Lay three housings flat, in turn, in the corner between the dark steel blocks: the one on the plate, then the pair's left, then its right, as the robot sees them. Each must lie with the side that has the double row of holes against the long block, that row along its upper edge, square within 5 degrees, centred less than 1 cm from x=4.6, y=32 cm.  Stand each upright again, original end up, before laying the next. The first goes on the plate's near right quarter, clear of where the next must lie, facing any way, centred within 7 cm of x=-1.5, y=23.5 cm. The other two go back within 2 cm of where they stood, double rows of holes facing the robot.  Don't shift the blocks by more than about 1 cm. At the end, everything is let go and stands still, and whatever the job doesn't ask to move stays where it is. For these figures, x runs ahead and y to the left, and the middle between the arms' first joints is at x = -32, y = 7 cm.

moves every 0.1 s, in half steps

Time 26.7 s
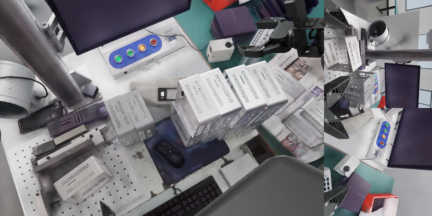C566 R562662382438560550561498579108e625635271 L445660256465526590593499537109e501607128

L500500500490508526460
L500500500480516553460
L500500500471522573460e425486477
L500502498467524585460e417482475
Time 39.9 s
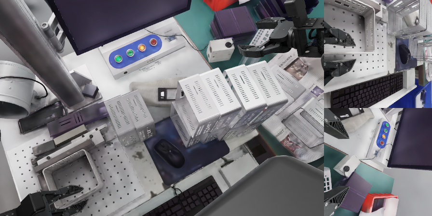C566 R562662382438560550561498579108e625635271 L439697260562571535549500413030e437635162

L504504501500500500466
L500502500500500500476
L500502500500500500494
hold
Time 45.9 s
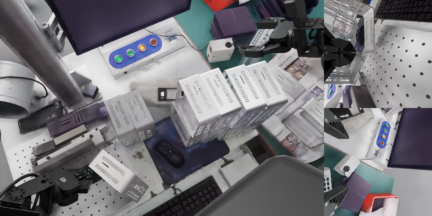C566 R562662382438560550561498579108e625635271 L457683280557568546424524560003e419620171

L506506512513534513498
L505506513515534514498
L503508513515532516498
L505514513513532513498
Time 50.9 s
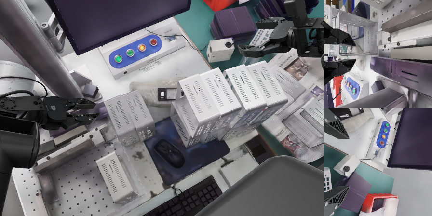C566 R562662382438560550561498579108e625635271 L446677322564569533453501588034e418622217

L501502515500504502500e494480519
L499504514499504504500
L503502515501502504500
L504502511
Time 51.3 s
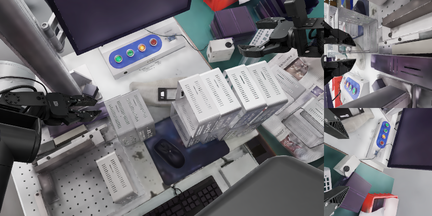C566 R562662382438560550561498579108e625635271 L447678325563571532455500589034e418619221

L501500506
Le497490505
Le495490505
L496500501
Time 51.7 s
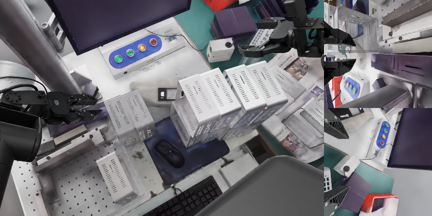C566 R562662382438560550561498579108e625635271 L447678325563571532455500589034e418618221

hold
hold
hold
hold
hold
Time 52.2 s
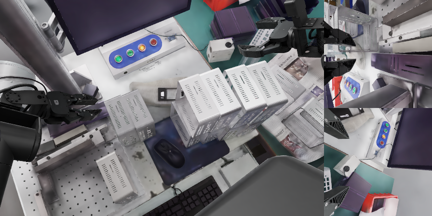C566 R562662382438560550561498579108e625635271 L447678325563571532455500589034e418618222

hold
hold
L517516506500504500500
L532532511
L547546517
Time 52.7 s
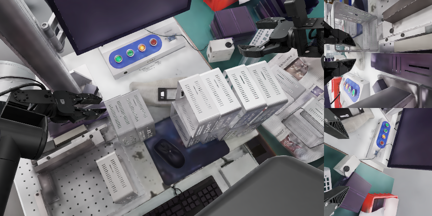C566 R562662382438560550561498579108e625635271 L451682327563571531456499590034e420620224

L547552517
L531534507
L523526505e507496516
L522528511e508496520
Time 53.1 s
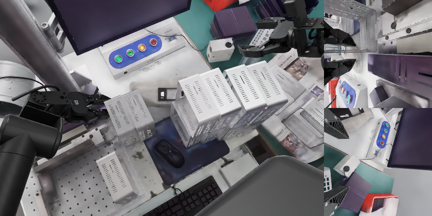C566 R562662382438560550561498579108e625635271 L457689330564571531456500590034e423622227

L517522506
L514512503
L511512505
L510510502500502500466
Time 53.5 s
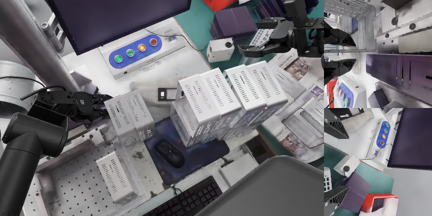C566 R562662382438560550561498579108e625635271 L459691331564571531457500590030e424622229

L504506499498502500466
L500502498498502500476
L502500500500500500495
hold
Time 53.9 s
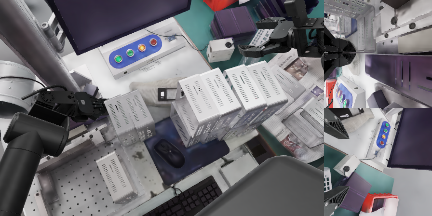C566 R562662382438560550561498579108e625635271 L460692331564571530457500590003e425622230

hold
hold
L498488498
L497476497
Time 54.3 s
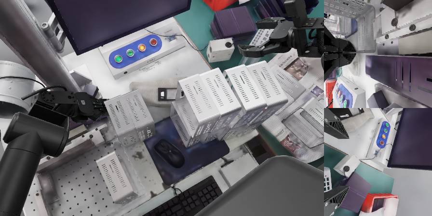C566 R562662382438560550561498579108e625635271 L460691330564571530457501590003e424622229

L494462499
L494454501
L495470503e486480499
L497486503e493486503
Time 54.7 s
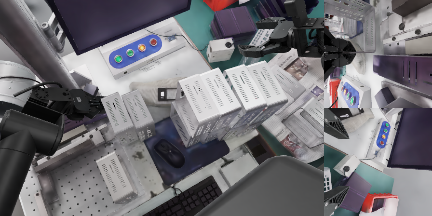C566 R562662382438560550561498579108e625635271 L459685330564571530457500590003e422619228

hold
hold
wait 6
L493482496495498495498
L483464492490494490498
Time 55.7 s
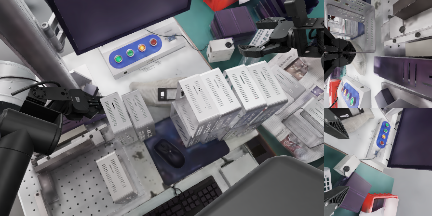C566 R562662382438560550561498579108e625635271 L458683329566570529456504590003e421618228

L469458493483486484498
L463460490478480479498
L461470489478478479498
L461474489478478479498
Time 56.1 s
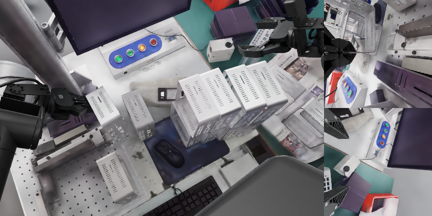C566 R562662382438560550561498579108e625635271 L452676327572564528447524581003e419615228

L463480490478476479498
L461482491478474479498
L463486490480474481498
L463488490482472482498
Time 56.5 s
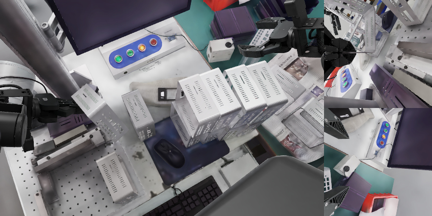C566 R562662382438560550561498579108e625635271 L445672324575557532439544565003e418614227

L465492490482472482498
L466500488482470482498
L468502487482470482498
L469502485482470482498
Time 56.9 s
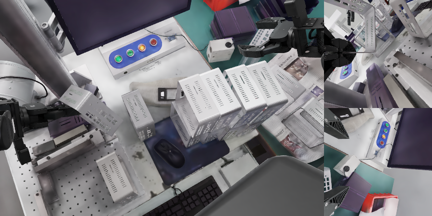C566 R562662382438560550561498579108e625635271 L439672322575552540434560545003e417614224

L469504485484468482498
L471504483486468482498
L474506478484470482498
L477506476484470480498
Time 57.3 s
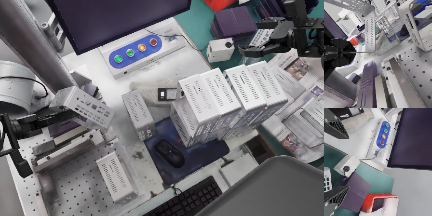C566 R562662382438560550561498579108e626635271 L433673319571549551435572522003e416616218

R499486496501496496460 L477506474486470480498
R498472491502490490460 L480508471486470480498
R497462487506480483460 L483506467484470480498
R496462481507474477460 L484506464484470480498
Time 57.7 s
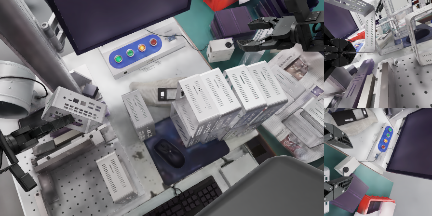C566 R561657380438564545553492585067e629629274 L429674313565546561443582499003e416620209

R499468479508472475462 L484506462484470480498
R497472479506470473472 L485508458484470480498
R499476479506470473485 L488506454484472480498e503514431
R498476481506468475495 L491508449482472480498e504508427
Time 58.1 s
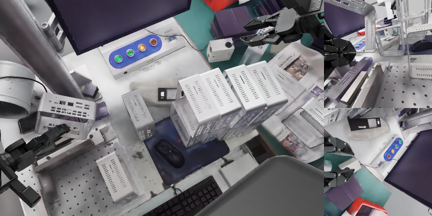C566 R560651375442573535531480593035e636617279 L426674306557545569457588478003e417624197

R500480484504468474500 L494512445482472482498
R501482488506470475500 L499514442482472480498
R498484489503470476500 L503514441481474477498
R498488489501468476500 L506514438481474477498
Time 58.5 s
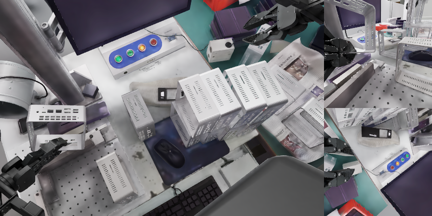C566 R560647372448582524505474597035e639605285 L425675295549546574477589460003e419624181

R497490493501468476500 L511512435480474479498
R494496492499468477500 L516514430478476479498
R485502493496466481500 L524514428476480478498
R475504494496466483500 L526516428476480478498
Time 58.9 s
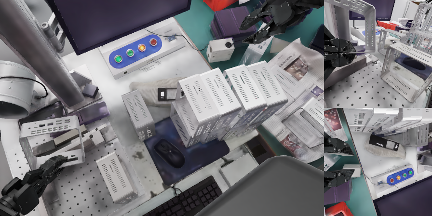C566 R556647370456589511477477595035e638590294 L428676283544550575499583445003e421618164

R459514493493472486500 L530516431476480478498
R446520492490476490500 L532518429474482478498
R478518497494486488500 L523512454483490486498
R479528491495492493500 L522512458483492486498
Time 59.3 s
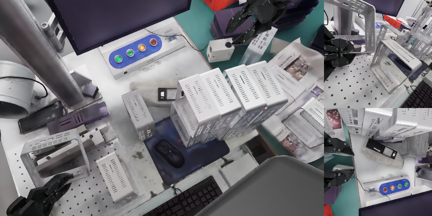C566 R547649369459591501463483591035e629566304 L433678272542555572517573434003e423610154

R458526486492494500500 L523512452478486481498
R459520489494494499500 L528518447472486477498
R471516491497496497500 L529520451470488477498
R485510493 L522520464472490479498
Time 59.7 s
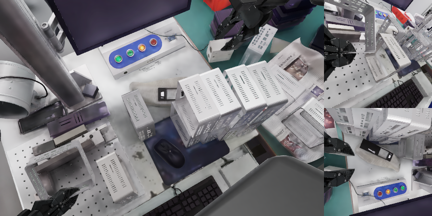C566 R541652366460591496460486591035e623563308 L437682263545562564534555423003e425607149

R494502499 L521522472472490479498
L517526479470492479498
L516528485468494478498
L508530494468496480498
